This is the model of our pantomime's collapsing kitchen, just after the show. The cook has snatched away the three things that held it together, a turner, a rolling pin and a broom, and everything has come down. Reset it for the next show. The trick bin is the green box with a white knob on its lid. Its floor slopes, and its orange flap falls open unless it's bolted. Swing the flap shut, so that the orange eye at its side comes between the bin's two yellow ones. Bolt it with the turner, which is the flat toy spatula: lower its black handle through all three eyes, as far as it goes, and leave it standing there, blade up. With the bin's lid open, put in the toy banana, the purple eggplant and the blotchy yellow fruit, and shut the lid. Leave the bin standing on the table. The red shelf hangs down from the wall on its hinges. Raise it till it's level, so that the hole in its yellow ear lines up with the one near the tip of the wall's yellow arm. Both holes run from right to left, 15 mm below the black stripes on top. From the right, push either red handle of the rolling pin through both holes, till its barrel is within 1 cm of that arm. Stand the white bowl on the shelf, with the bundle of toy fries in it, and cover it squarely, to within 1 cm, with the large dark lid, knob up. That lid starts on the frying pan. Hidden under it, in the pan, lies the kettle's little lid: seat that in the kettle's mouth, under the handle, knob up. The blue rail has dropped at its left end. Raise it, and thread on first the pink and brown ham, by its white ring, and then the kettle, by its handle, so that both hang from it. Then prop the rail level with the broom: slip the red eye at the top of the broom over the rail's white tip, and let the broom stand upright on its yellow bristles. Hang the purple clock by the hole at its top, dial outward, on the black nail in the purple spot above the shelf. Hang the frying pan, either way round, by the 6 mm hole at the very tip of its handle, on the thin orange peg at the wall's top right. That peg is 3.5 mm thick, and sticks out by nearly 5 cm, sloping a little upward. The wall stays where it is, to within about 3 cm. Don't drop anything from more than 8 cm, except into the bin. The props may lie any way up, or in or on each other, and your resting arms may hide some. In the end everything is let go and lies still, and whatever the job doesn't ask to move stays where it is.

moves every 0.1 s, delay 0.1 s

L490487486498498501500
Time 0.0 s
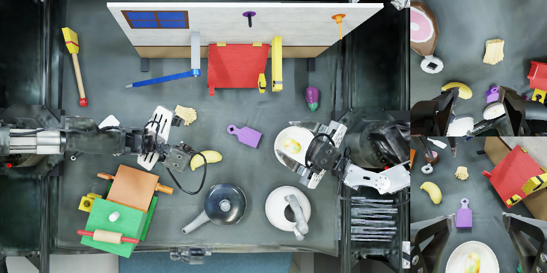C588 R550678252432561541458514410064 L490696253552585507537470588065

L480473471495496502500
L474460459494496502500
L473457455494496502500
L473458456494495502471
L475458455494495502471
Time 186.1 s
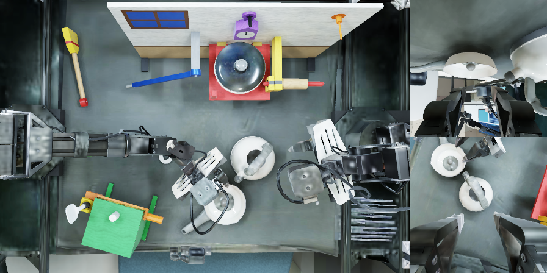C588 R553661239462592494532508406040 L517697214559556442573493567041

L496511488498503500500
L496509491498502501500
L496508493498501502500
L496507495
L497507496
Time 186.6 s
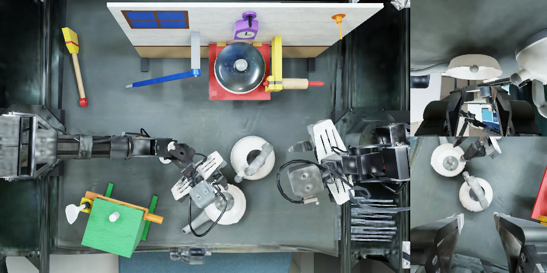C588 R553661239462592494532508406040 L517699212558555440575491565041

L497506495
L497506495
L497505496
L498502498
hold
hold
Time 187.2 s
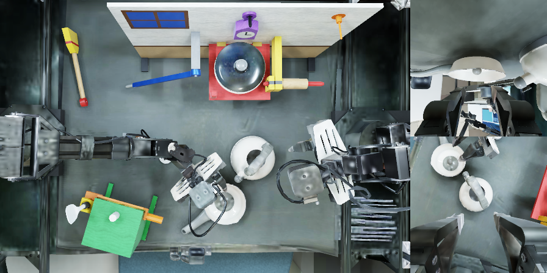C588 R553661239462592494532508406040 L516700211557555439576493565041

hold
L504509495
L507515491
L510515489
L510506491
L510503494
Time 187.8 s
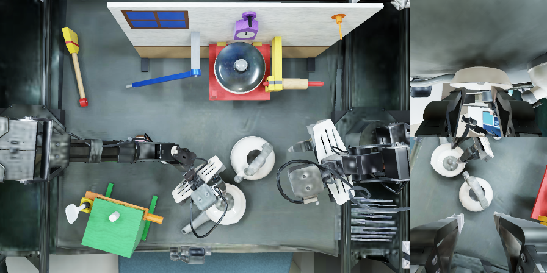C588 R553661239462592494532508406040 L516706208556556439576495565041

L511502495
L511502496
L511501495
L510501495
L510501495
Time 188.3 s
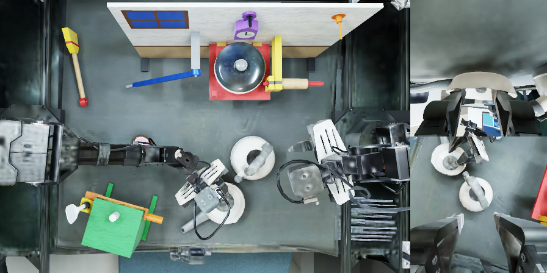C588 R553661239462592494532508406040 L518710206556556439576495565041

L510501496
L508499497
L506499497
L505498498
L504498498
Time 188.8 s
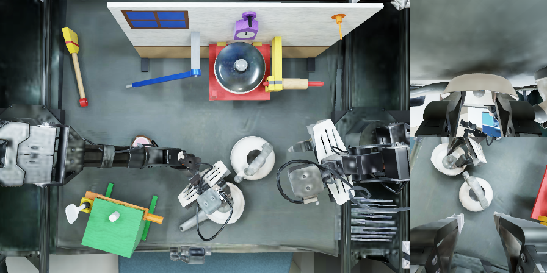C588 R553661239462592494532508406040 L520710205557555439575495565041

L504498499
L504498499
L503499500
L502499500
hold
L501498500
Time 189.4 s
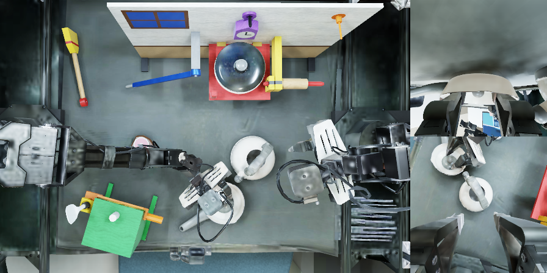C588 R553661239462592494532508406040 L521710205557556439576494565041

L501498501
L501498501
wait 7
L500499500500500500494
L500499500500501500494
L501499500500500500488
L500500499499500500488
L500500500499500500488
L499501500500500500488
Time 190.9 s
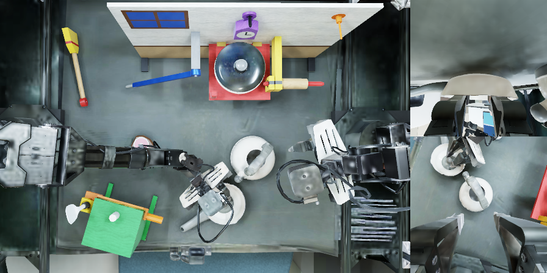C588 R553661239462592494532508406040 L521710204557555439576494565023

L499501500500500500488
L500501500500500500489
L500501500500500500490
L499502500500500500494
L500501500500500500494
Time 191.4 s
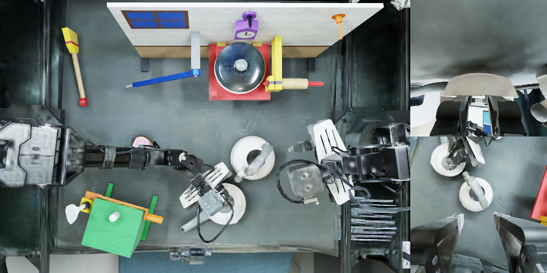C588 R553661239462592494532508406040 L521710204557555439576494565019

L499502501500500500494
L499501500500500500504
hold
hold
hold
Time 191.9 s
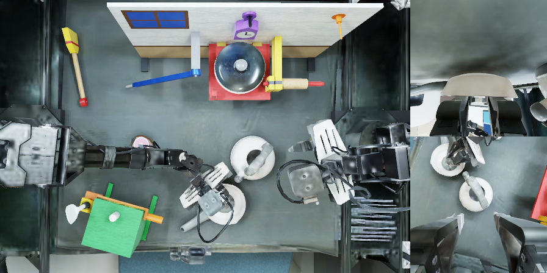C588 R553661239462592494532508406040 L521710204557554439576493565019

hold
L499501501
L499501501
L499501500
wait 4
L500482500
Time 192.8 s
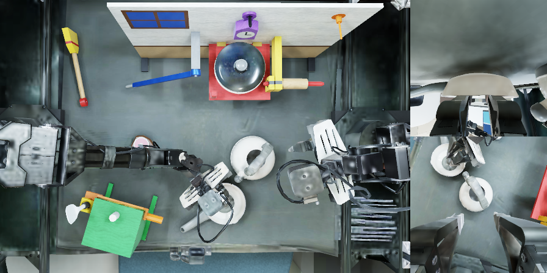C588 R553661239462592494532508406040 L521710204557555439576494565019

L500463500
L496448513498496497500
L494441526496492493500
L493453538494487492500
L494465543493485491500
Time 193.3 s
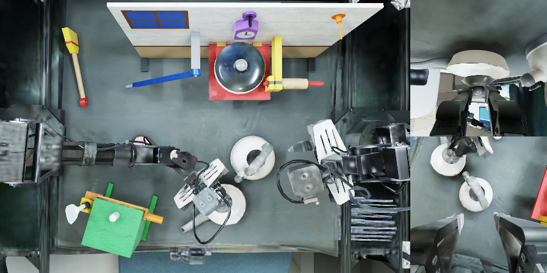C588 R553661239462592494532508406040 L518697209561553440572495569019

L494476536493486493500
L499481535492486493500
L504484538492485492500
L506486533493487493500
L512489534492487492500
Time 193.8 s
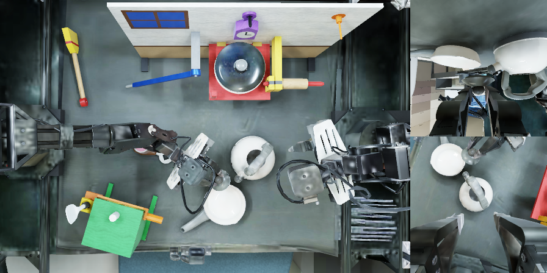C588 R553661239462592494532508406040 L516691227578540452554496584019

L515491532492488491500
L514495531493489493500
L516500524494490495500
L517501515495493495500
L517500509496495495500
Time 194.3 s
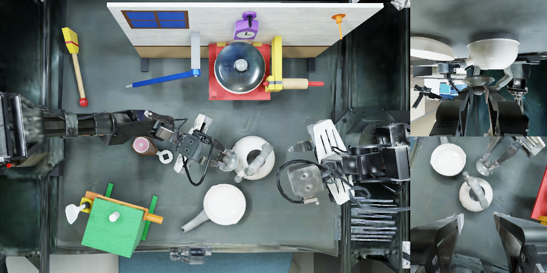C588 R553661239462592494532508406040 L521691238588529461541499591019

L518496507497496495500
L516494507497496495500
L515494506498497495500
L514493505498498495500
L514494505498498496500
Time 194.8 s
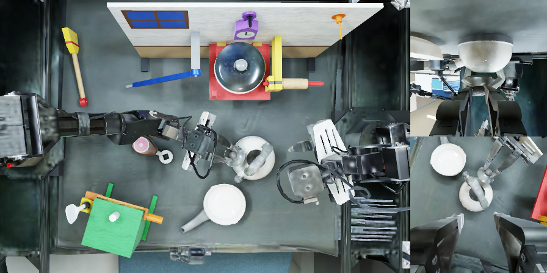C588 R553661239462592494532508406040 L526691240590524465536501593019

L514493505498498496500
L512493505499498496500
L509493503500499496500
L506493502500499497500
L506493502
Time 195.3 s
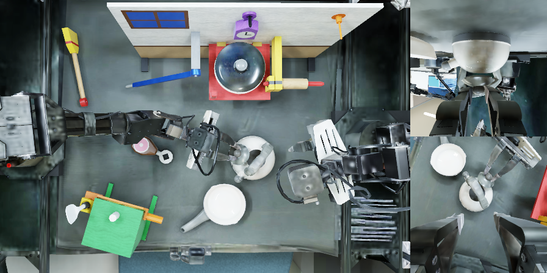C588 R553661239462592494532508406040 L528692241592522467534502594019

L505493501
L505492500
L504495500
L503496501
L502497500
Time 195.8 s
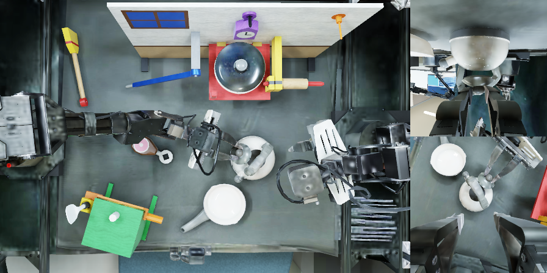C588 R553661239462592494532508406040 L529690241592520467534502594019

hold
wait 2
L508500497500500500509
L516500494
L519501492
L518501490
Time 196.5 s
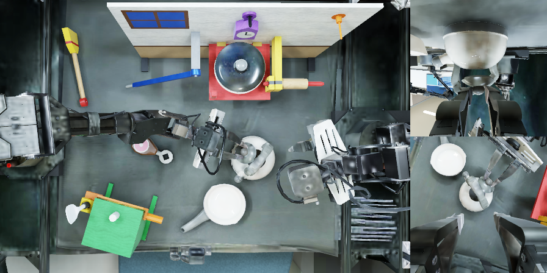C588 R552661239462592494532508406040 L533689242593519468533501594019

L514501489
L510504492
L507506493
L504506495
L503505495
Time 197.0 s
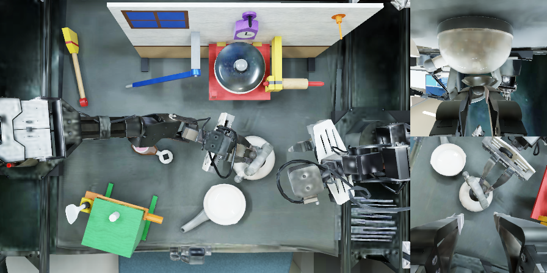C588 R552661239462592494532508406040 L538691240593520468533501594019

L501507495
L500507495
L501509495
L501512495
L500511495
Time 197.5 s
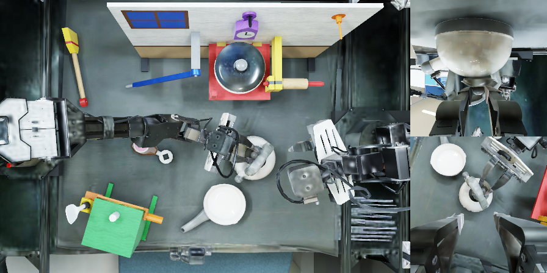C588 R552661239462592494532508406040 L540692240593518468532501595020

L499509494
L498508494
L497508494
L497507495
L498507495
L497507495
L498506495
L498505496
L498506496
L498506496
L498505496
L498505496
L498505496
L498505496
L498505496
L498505496
L498505496
L499502497
L499499498500500500500
L500497498
L501496498
L503496494
